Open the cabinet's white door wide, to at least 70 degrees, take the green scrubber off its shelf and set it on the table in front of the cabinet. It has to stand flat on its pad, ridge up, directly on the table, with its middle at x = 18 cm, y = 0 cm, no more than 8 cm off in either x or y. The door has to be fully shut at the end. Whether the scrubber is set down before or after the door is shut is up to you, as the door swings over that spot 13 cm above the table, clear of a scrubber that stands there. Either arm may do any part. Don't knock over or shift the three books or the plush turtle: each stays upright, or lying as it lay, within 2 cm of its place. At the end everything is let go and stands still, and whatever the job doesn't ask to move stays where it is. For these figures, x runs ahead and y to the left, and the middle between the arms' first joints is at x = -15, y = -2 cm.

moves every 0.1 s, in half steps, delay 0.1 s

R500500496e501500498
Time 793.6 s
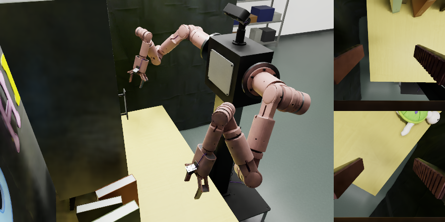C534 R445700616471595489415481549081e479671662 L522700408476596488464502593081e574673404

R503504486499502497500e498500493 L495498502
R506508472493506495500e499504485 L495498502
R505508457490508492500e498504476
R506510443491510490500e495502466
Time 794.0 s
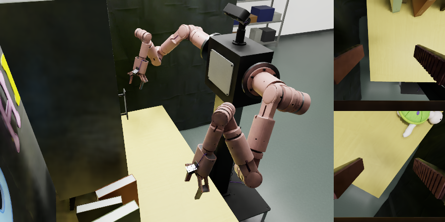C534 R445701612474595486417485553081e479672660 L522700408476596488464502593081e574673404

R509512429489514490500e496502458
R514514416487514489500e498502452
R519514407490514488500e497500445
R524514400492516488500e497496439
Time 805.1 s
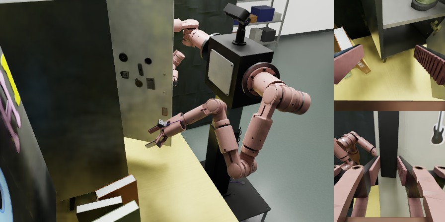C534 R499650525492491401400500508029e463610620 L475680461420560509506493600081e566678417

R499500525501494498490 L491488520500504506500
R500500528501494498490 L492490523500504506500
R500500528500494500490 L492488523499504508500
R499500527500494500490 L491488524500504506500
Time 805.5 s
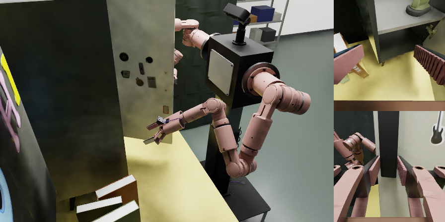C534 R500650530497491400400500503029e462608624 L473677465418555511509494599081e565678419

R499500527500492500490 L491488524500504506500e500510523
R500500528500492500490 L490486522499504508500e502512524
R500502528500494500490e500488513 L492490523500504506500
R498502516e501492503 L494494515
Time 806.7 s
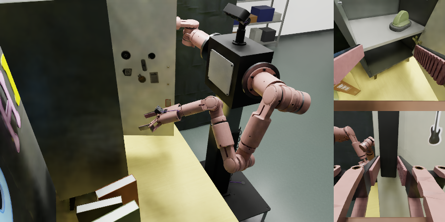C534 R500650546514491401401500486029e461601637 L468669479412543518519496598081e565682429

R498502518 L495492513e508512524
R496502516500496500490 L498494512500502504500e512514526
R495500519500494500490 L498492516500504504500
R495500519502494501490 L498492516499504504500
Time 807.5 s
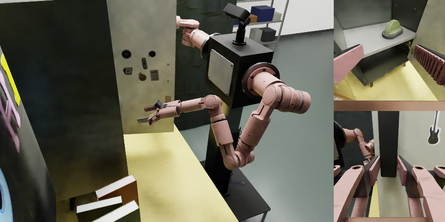C534 R499650555522491403402500478029e461597641 L466665487410537522523498597081e566684435

R498502510 L498496510
R498502510 L499496508499500504500
R498500510500498500490 L499494508e508508518
R497500508 L499498508499502502500e508508520
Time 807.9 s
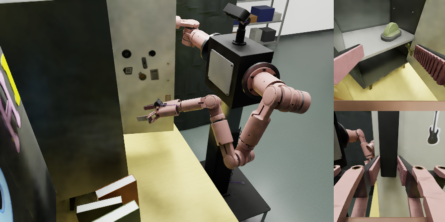C534 R498650557524491403403500476029e461596640 L466664489409535523524499597081e567685437

R497500508500498500490e501498479 L497496508
R497500508e501498475 L499496504
R498502506 L500496504501502503500
R499502504500498500490 L500498506
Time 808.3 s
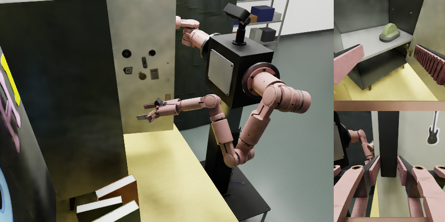C534 R498650559525491404403500475029e461596638 L466663490409534524525499597081e568686440

R499500504 L499500504e506506519
R498500506 L499496504e506506524
R498500506500498500490e503500475 L499498504
R499500504e504500467 L499498504499500502500
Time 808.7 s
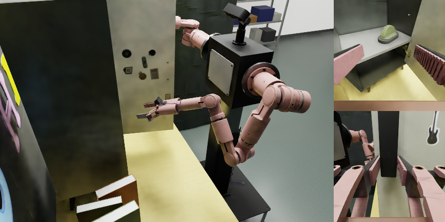C534 R498650560526491404404500474029e461596638 L465662491409533525526499597081e569687442

R501504503 L499498504
R499502504 L499498502
R499500504500498500490 L500498504499502502500
R499500504e504500478 L500498504e509506516
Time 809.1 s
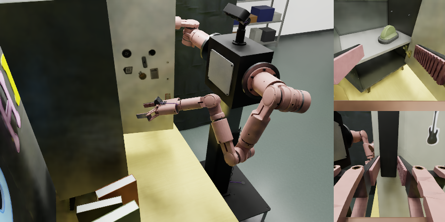C534 R498650560527491404404500473029e462596634 L465662492409532525526499597081e569687443

R498500506e503502474 L499498504e509506521
R500502504 L499498504
hold
hold
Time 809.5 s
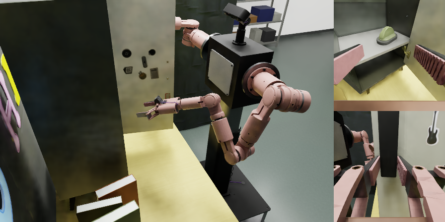C534 R497650561528491404404500472029e462596631 L465662493409532526527500596081e570687445

Re502498488
Re502498488
hold
hold
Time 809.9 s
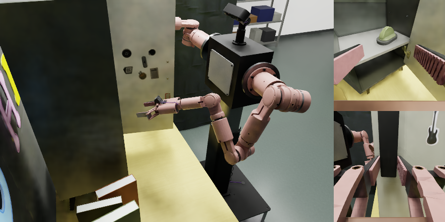C534 R497650561528491404404500472029e462596630 L465662493409532526527500596081e570687445

hold
L493502506499502502500e501500496
L478508520493508502500e491494495
L457518531487514501500e478486496
L437526538487518501500e470480495
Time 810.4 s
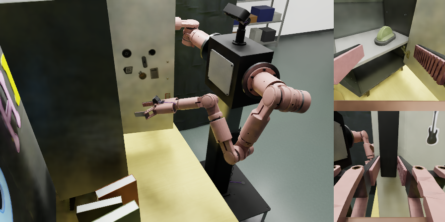C534 R497650561528491404404500472029e462596630 L462663496410532528531504595081e568686445

L420532537489518500500e464476493
L411532527491516501500e458470493
L408528513497514501500e458468493
L407520498504510500500e459466496
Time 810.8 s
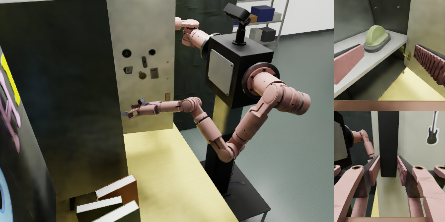C534 R497650561528491404404500472029e462596630 L444670503414533538544511589081e560681443

L410508484511506500500e461464496
L417498471516502502500e467468496
L429492467516498502500e473472499
L449492471512496502500e479478499
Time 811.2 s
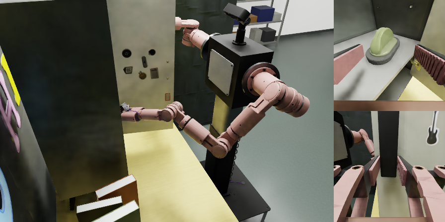C534 R497650561528491404404500472029e462596630 L425673499415529545548504588081e553674442

L471492481508498503500e490488498
L488498491e496496500
L497498497
hold
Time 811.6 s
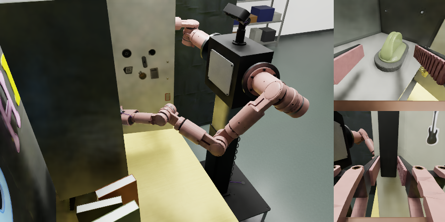C534 R497650561528491404404500472029e462596630 L420672496415526545547500588081e550672442

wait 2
L491504507
L481510512
L480512514
L480508514
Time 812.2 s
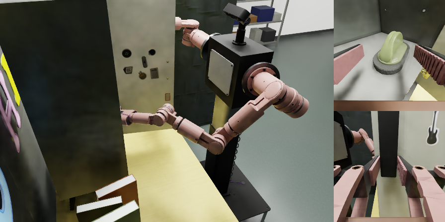C534 R497650561528491404404500472029e462596630 L417673498415526545547500589081e549670444

L478510513
L478510513
L478510513
L479508511
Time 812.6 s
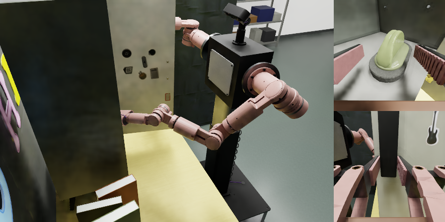C534 R497650561528491404404500472029e462596630 L412676500415526545547500589081e546666446

L478506513
L478506513
L476504513
L479502511
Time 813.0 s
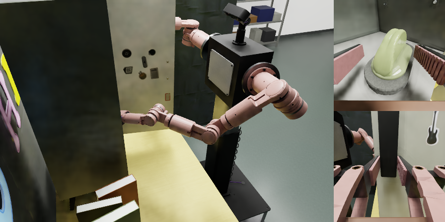C534 R497650561528491404404500472029e462596630 L407678503414526545546500589081e542662449

L489498507500500500460
L497498501500500500460
L500500500500500500460
L500500500500500500460
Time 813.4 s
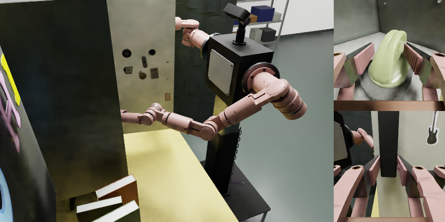C534 R497650561528491404404500472029e462596630 L405678504414526545546500589045e540658450

L500500500500500500463
L500500500500500500472
L500500500500500500472
L500500500500500500472
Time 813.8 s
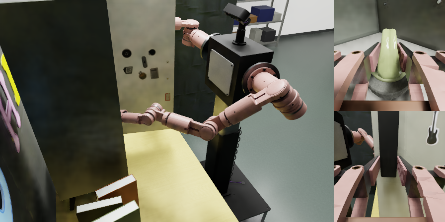C534 R497650561528491404404500472029e462596630 L405677504414526545546500589028e541659450

L510482495
L521464489
L546458485
L568456484502504501490
L582456481502506501490
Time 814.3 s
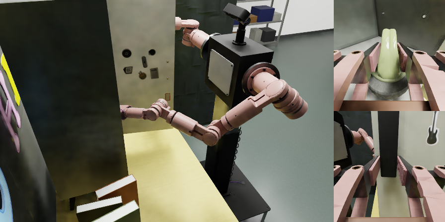C534 R497650561528491404404500472029e462596630 L413669503415526546548500588028e545665447

L589452479500506500490
L589448479500506500490
L589448479500506500490
L590446480500506500490
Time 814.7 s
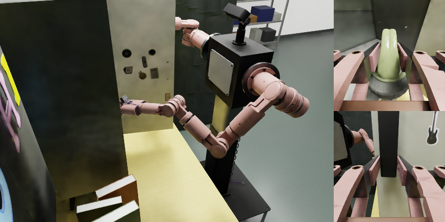C534 R497650561528491404404500472029e462596630 L432658498417526550551500586028e552673439

L590446480500506500490
L589444479500508500490
L589446479500508500490
L549468488
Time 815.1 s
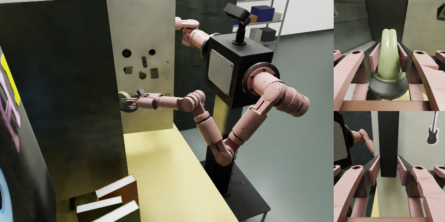C534 R497650561528491404404500472029e462596630 L452646494420526555556500583028e555675432

L510492497
hold
hold
L501504503e502502501
L500516511498502499490e506506500
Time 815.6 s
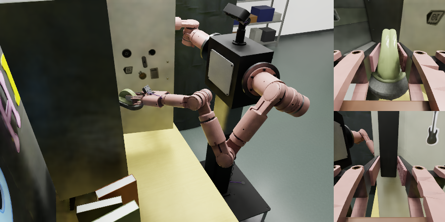C534 R497650561528491404404500472029e462596630 L456643493421526555557500582028e556675429

L499534521498506499490e511510498
L499550532500510500490e521516495
L501566539498512499490e525520494
L504582542498512499490e532524495
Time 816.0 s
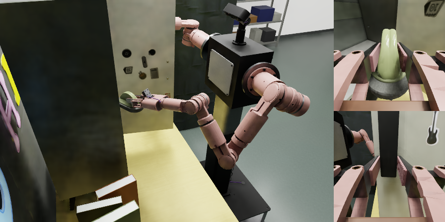C534 R497650561528491404404500472029e462596630 L456651499424526559562500579028e559677429

L511594547501512498490e539526493
L517606547501514498490e543528493
L522616544503512499490e548528492
L528626540505510498490e552528492
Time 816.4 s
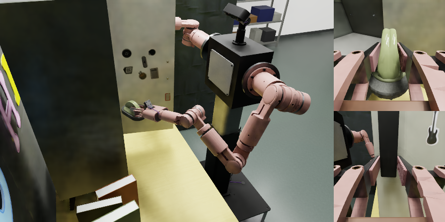C534 R497650561528491404404500472029e462596630 L458671509430525567569500572028e567682427

L538630535503508499490e554526492
L545632527503504497490e556526493
L554634522505502498490e558524494
L559636513e560520494
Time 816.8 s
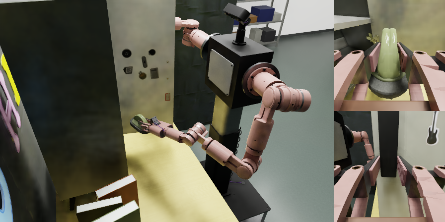C534 R497650561528491404404500472029e462596630 L466698516433522571573498569028e579688426

L566632505501498498490e557518495
L569624498501494498490e557514495
L574618491501492498490e555512497
L575610487499492497490e553510496
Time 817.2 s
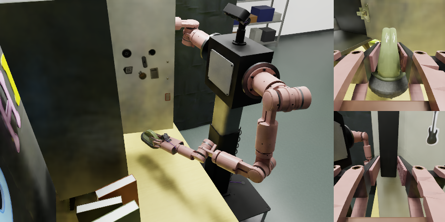C534 R497650561528491404404500472029e462596630 L480725517431521569570497571029e591692425

L575600483497492497490e549508499
L571584481494492498490e543506499
L562570482494494498490e537504499
L550556485496494499490e528502500
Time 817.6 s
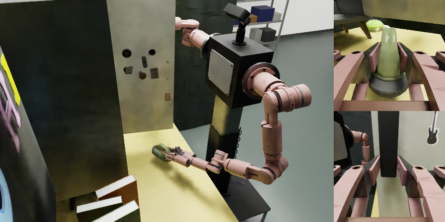C534 R497650561528491404404500472029e462596630 L495745513427524564566499575029e601693424

L539540487496496499490e520500499
L524522494e513500499
L508508496e504500500
hold
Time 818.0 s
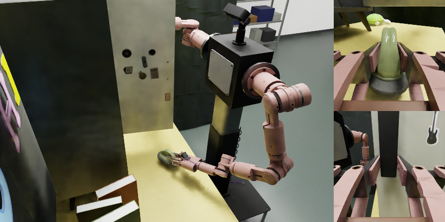C534 R497650561528491404404500472029e462596630 L502752511426526562564499577029e605693424

hold
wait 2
L500512500
L500524500
L501528503
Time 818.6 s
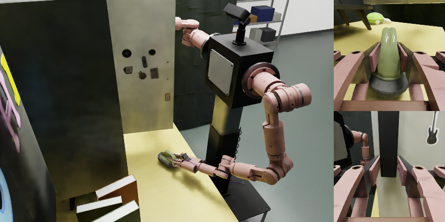C534 R497650561528491404404500472029e462596630 L503755510426526562564499577029e604693424

L499520502
L499514502e501504515
L499512502e505504517
L500508500500498500537
